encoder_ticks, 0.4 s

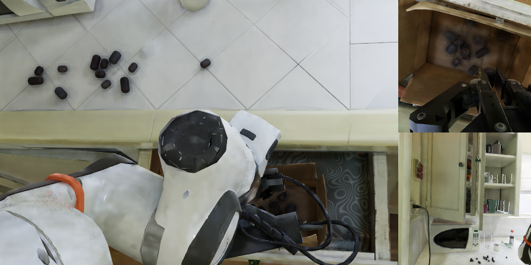R joints -12 14 -20 -149 17 163 -36, 352 -247 -71, 0 0 -100, 21 98 0, 15. Camera 174 -311 711, 38 11 -92, -35 -90 -26
1913,2205,1823,348,2240,3903,1643,15

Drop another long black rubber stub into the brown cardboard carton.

1925,2184,1805,342,2217,3890,1660,33
